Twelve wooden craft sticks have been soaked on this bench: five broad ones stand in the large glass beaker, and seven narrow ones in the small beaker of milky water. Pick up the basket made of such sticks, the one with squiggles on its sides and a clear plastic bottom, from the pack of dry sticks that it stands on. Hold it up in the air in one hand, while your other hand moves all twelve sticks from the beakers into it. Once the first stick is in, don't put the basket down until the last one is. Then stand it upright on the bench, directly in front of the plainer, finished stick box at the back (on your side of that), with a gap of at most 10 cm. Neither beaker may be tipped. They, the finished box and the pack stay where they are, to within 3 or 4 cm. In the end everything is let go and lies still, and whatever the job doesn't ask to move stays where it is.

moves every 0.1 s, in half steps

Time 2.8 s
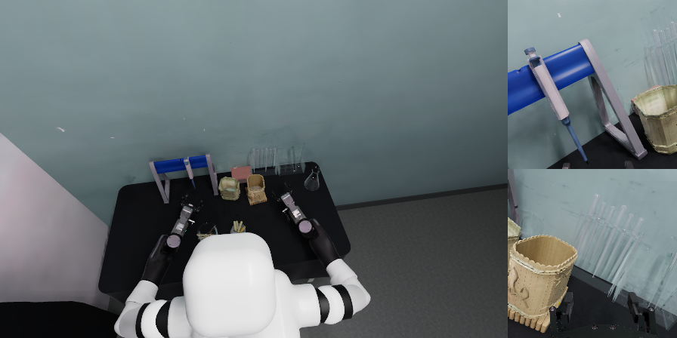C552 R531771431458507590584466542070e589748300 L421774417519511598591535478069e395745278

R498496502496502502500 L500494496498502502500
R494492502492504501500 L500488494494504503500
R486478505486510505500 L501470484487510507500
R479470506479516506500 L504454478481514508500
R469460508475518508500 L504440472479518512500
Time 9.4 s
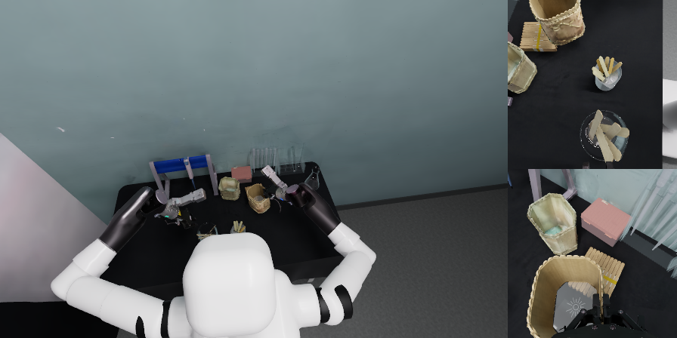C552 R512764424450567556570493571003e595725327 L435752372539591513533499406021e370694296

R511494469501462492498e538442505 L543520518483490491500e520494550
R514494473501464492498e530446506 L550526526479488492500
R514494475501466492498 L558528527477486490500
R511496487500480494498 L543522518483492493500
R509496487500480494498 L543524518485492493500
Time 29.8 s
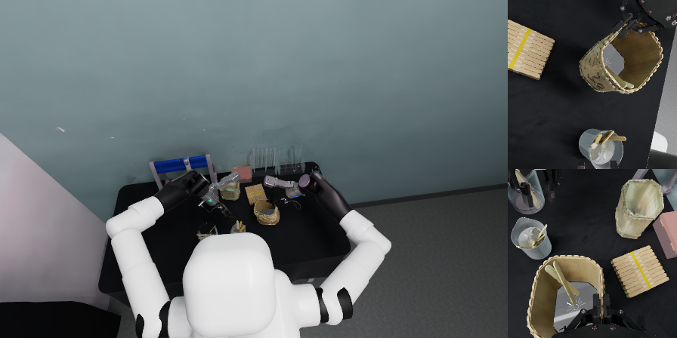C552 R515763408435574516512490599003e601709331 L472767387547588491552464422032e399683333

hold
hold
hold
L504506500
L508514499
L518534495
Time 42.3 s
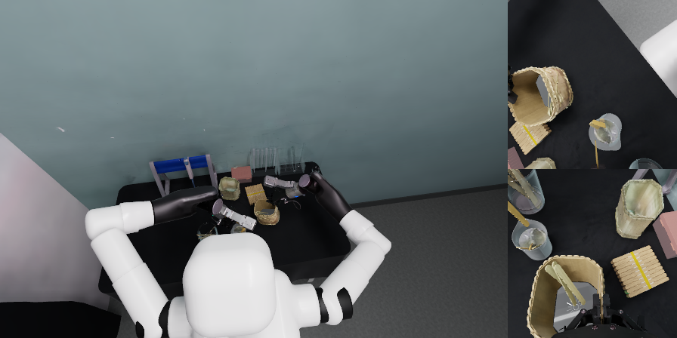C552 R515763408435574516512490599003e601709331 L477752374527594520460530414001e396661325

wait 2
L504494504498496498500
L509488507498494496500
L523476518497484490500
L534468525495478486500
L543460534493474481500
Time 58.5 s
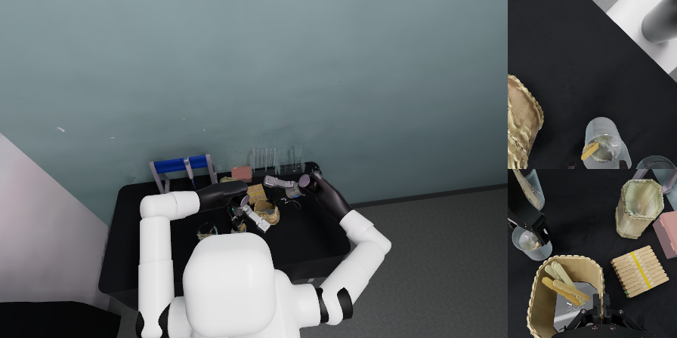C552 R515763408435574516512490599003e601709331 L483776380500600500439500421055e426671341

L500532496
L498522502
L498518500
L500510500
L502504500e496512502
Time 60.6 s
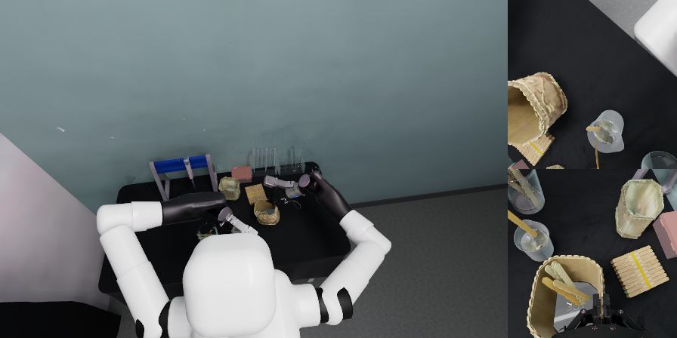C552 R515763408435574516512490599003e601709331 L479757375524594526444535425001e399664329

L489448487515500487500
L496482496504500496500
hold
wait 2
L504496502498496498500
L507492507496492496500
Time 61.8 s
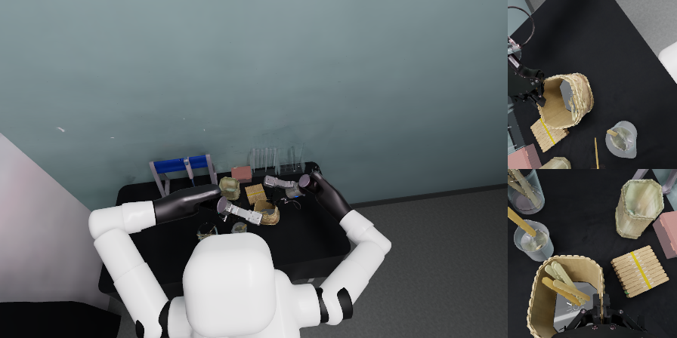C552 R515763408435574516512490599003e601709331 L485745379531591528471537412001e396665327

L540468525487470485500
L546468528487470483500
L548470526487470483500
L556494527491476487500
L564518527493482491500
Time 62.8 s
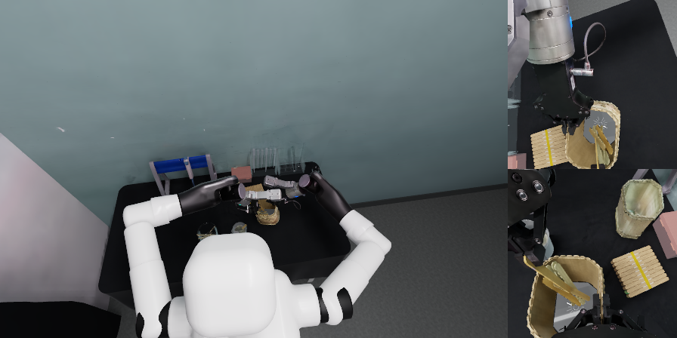C552 R515763408435574516512490599003e601709331 L504751391538589527502528404001e411678338

L509548509
L513558517
L507550509
L506532502
L505526506
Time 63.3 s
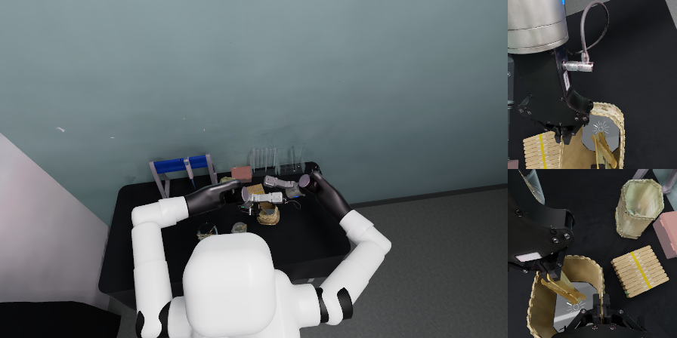C552 R515763408435574516512490599003e601709331 L507761394538589527502528404001e415683340

L504522502
L502512500
L500504500500500500517
L500502500500500500517
L500502500500500500513
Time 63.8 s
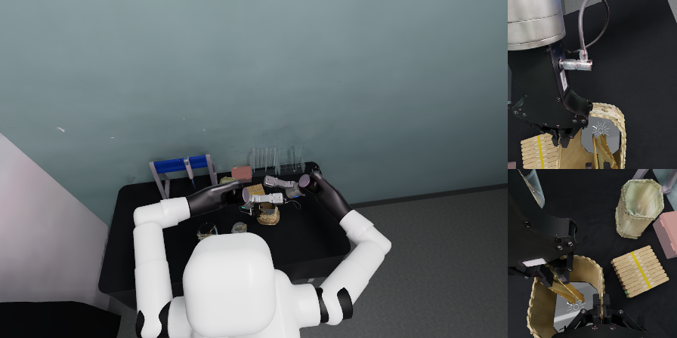C552 R515763408435574516512490599003e601709331 L507762394538589527502528404015e415684340

hold
hold
hold
hold
L496490496
L493478493
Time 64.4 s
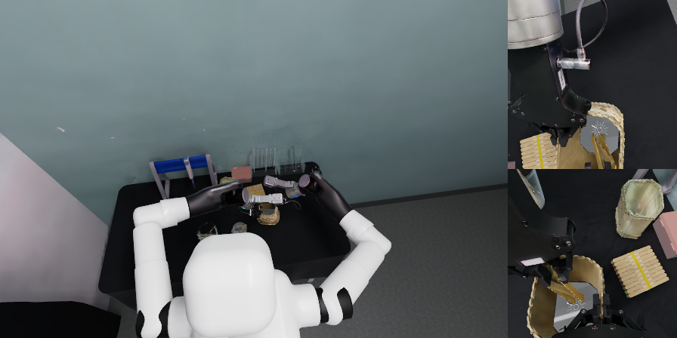C552 R515763408435574516512490599003e601709331 L506762393537589527502528404016e415683340

L483468489500512506500
L477464484499522510500
L473472488501528514500
L473484490501532514500
L475494492501534514500
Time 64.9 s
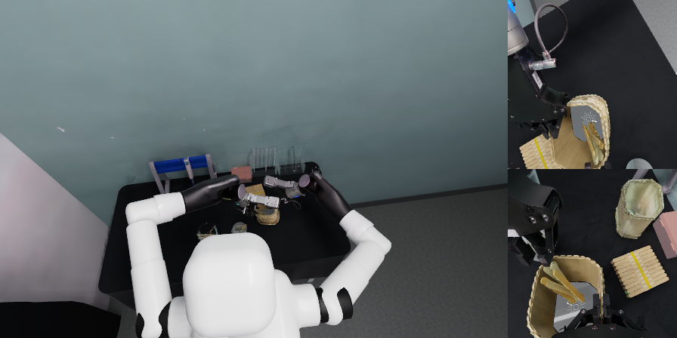C552 R515763408435574516512490599003e601709331 L502757390535592519481526406016e414674339

L477496492501534516500
L477498492501534516540
L478500494503532514540
L478504494501532514528
L479504490501534516509
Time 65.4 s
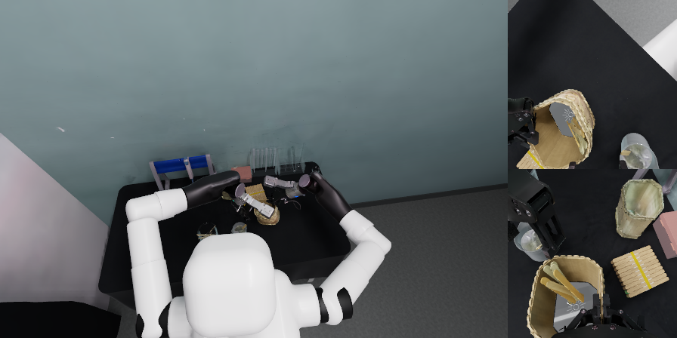C552 R515763408435574516512490599003e601709331 L496757387526596509446522418055e417668339

L479506492501534516500
L479508490501534516500
L479510492501532516500
L479512492499532514500
L479516492499534514500
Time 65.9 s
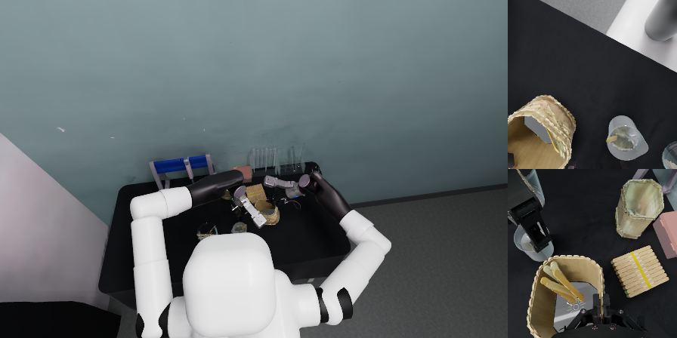C552 R515763408435574516512490599003e601709331 L490760384514599502421513439056e421666339

L477520490501534516500
L479524488501530514500
L483522491499524512500
L485518493499518510500
L490512495500512506500
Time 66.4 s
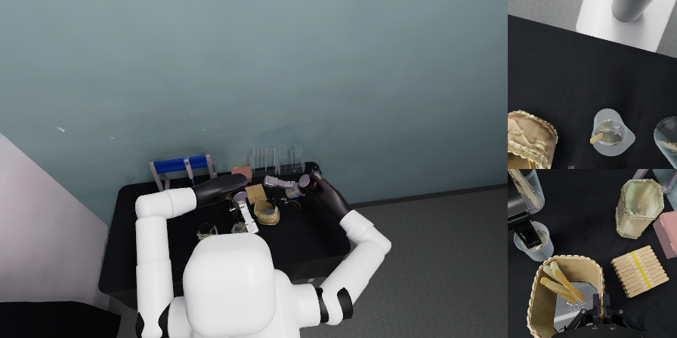C552 R515763408435574516512490599003e601709331 L485765382504600501409504459056e425667340

L492510495500508504500
L494512496500510504500
L495514494500510504500
L495514494500510504500e512494501
L492512495500510504500e512494501
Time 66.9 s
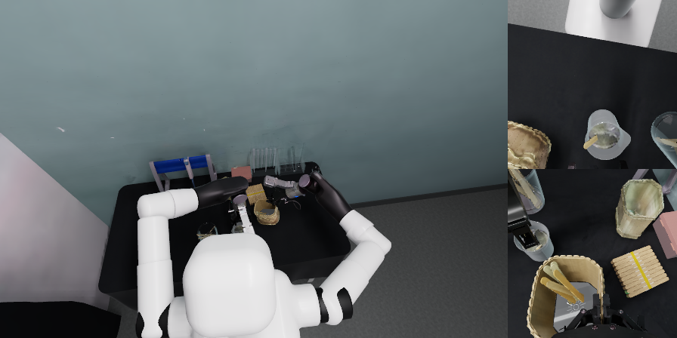C552 R515763408435574516512490599003e601709331 L484769381501600500406501467056e426667340

L494506498500506504500
hold
hold
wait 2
L500508500
L500518500
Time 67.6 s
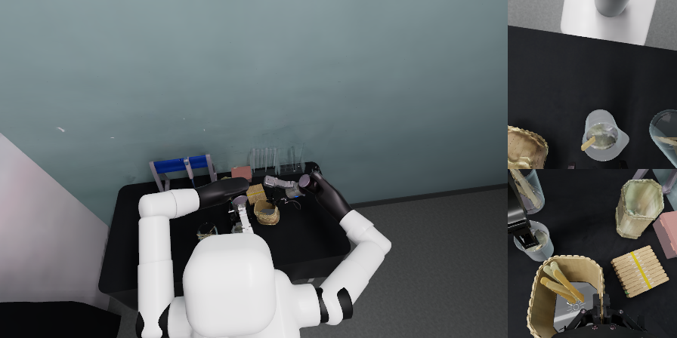C552 R515763408435574516512490599003e601709331 L483770381500600500405500468056e427667341

L502538498
L502552498500502500500
L500548496
L500536496
L502526500e494530505
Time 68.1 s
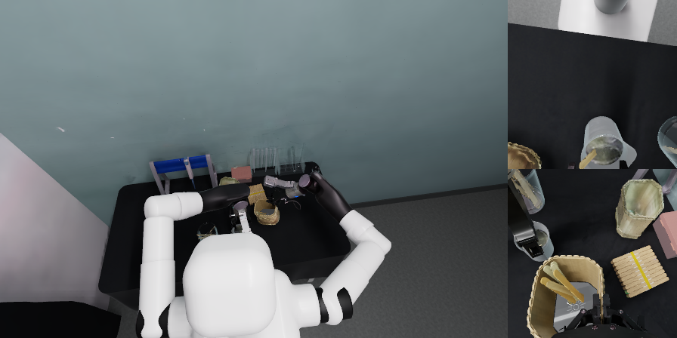C552 R515763408435574516512490599003e601709331 L483779381499600500405500470056e428672342

L502522500e492530503
L502512498
hold
L500500500500500500460
L500500500500500500460
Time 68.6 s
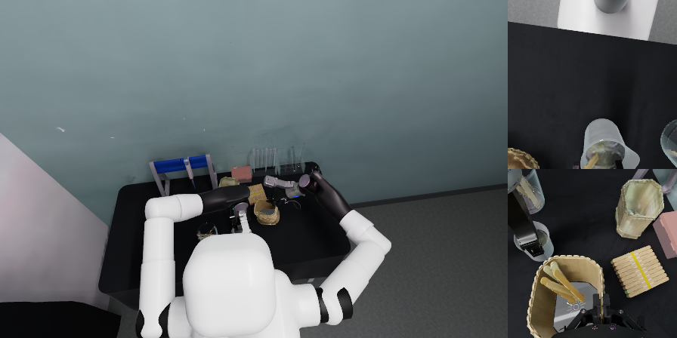C552 R515763408435574516512490599003e601709331 L483782381500600500405500470034e428676342

L500500500500500500460
L500500500500500500475
L500500500500500500489
hold
hold
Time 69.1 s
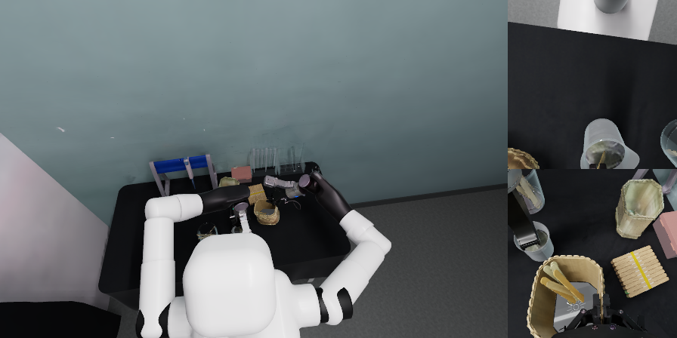C552 R515763408435574516512490599003e601709331 L483782381500600500405500470004e427676342

hold
L500494500500496498497
L498488498502494496497
L498472496505488490497
L497458494507482489498
L493446493509476487500
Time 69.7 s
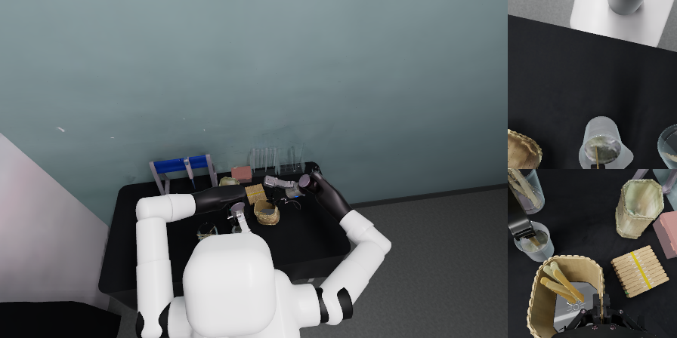C552 R515763408435574516512490599003e601709331 L483776380506600504409507459001e421672340

L493440491511474483500
L493438491511474483500
L491438489511474483500
L493436489511474483500e435486467
L493436489511474483500e437490465
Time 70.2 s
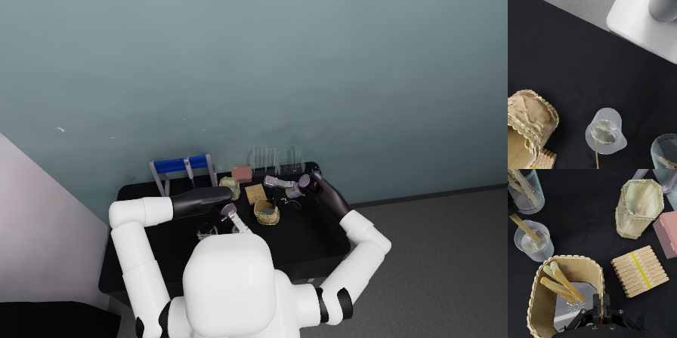C552 R515763408435574516512490599003e601709331 L481761378518597517424525440001e406666333

L495442490511476483500
L493444489511476485500
L495466492505486492500
L500486496
hold
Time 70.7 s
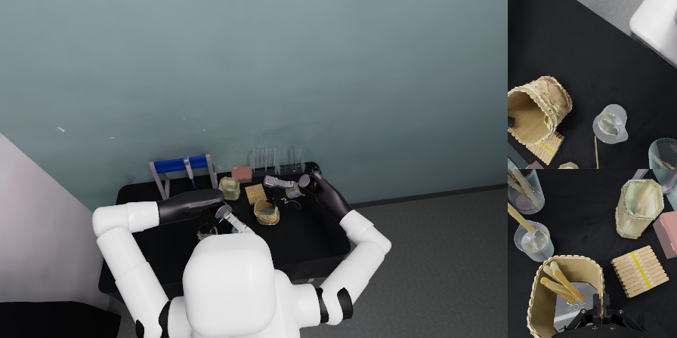C552 R515763408435574516512490599003e601709331 L479753377523594525435534432001e398664328

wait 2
L502492500498498498500
L502484502498494494500
L505470508495482490500
L509460513491474487500
L520454524489472483500
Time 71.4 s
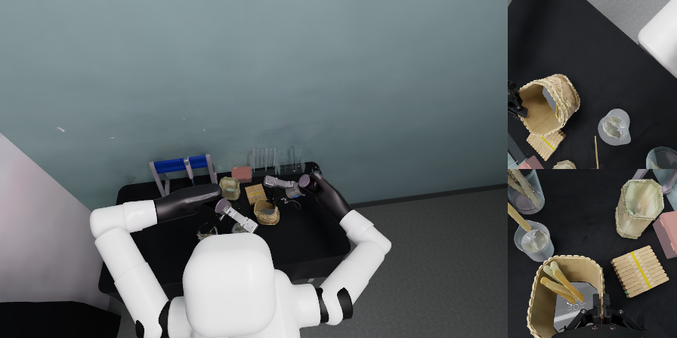C552 R515763408435574516512490599003e601709331 L481747378527594523447534422001e397664327

L528452530490468481500
L541462535489470483500
L555470537491474485500
L548480532493480489500
L550496532495484490500
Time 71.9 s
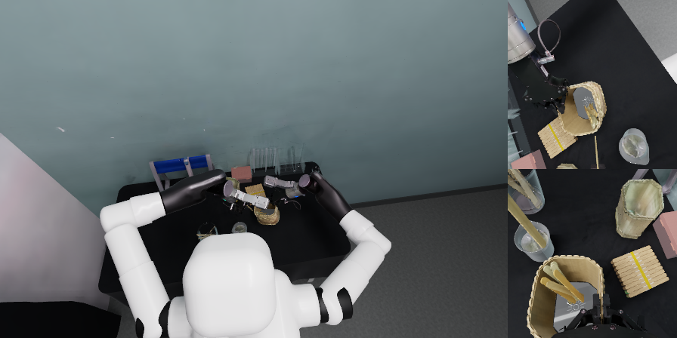C552 R515763408435574516512490599003e601709331 L492739387534591523472533410001e403666332

L557508539493482489500
L563516537493482491500
L540510523497490494500
L525532514e521534516
L521554518
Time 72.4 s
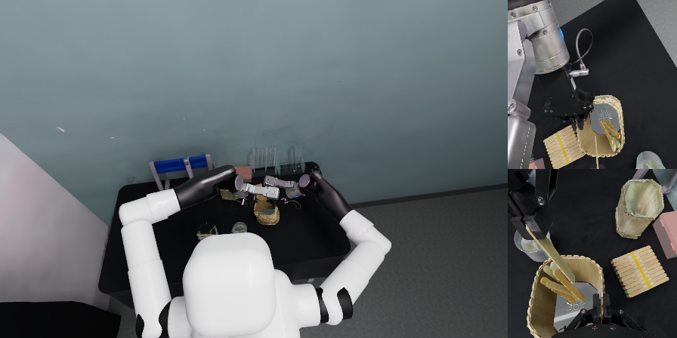C552 R515763408435574516512490599003e601709331 L501742394536590524482532407001e411672337

L529572516496498500500
L519550510
L515552509
L519560516
L513554509
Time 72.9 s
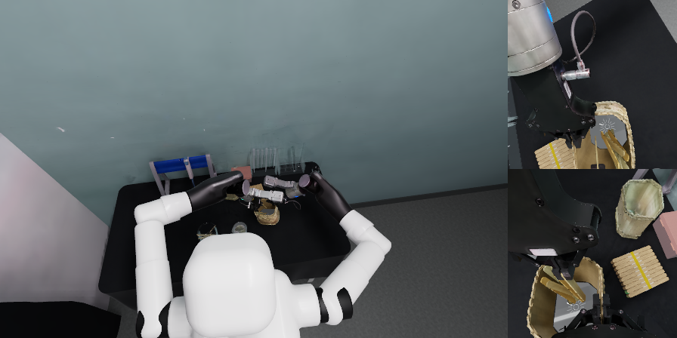C552 R515763408435574516512490599003e601709331 L507757397537590522483530406001e418681341

L510538505
L507530509
L506522502
L502510500
L500502502500500500517
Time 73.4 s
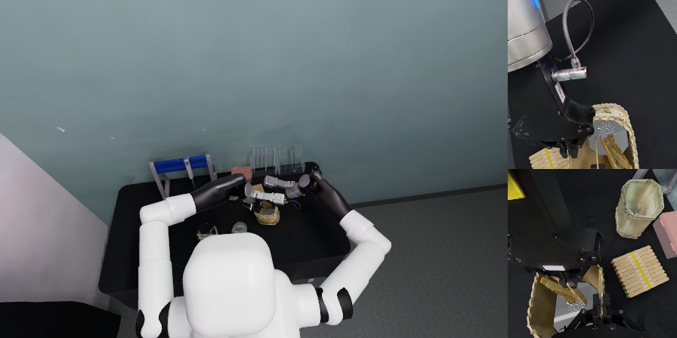C552 R515763408435574516512490599003e601709331 L509762399537590522483530406002e421684342

L500502502500500500517
L500502500500500500513
hold
hold
hold
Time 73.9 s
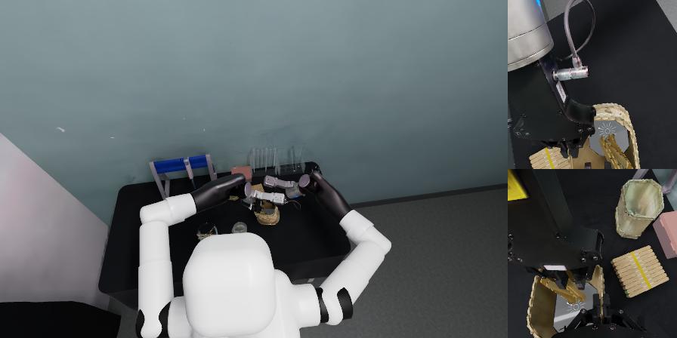C552 R515763408435574516512490599003e601709331 L509762399537590522483530406016e421684342

hold
L496490496
L491480493
L471462486500494500500
L456454476498488498500
L465462483498492498500
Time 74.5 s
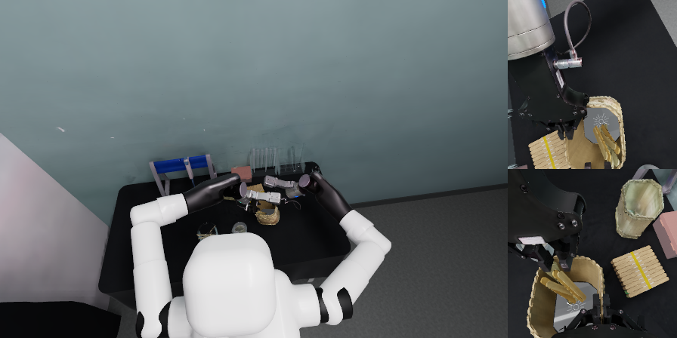C552 R515763408435574516512490599003e601709331 L503756395536591523487529405016e413681339

L459480481498488498512
L446490470496480500512
L435492465494476498508
R494500503500498500498 L437492463492478497500e436518469
R489500507 L435496465492478497500
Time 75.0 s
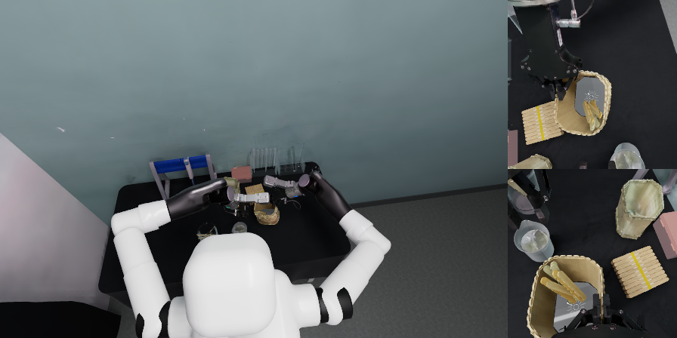C552 R514763408435574515512490599003e600709332 L489754387532591525504525403027e400682333

R485500509500496500498 L439496465494478498500
R473500514500492500498 L437498463494478498500
R460498521500490500498 L437496463494478498500
R454496522500488502498 L437498465494478498500e449498456
R446498524500486502498 L437498465494478498500e452492452
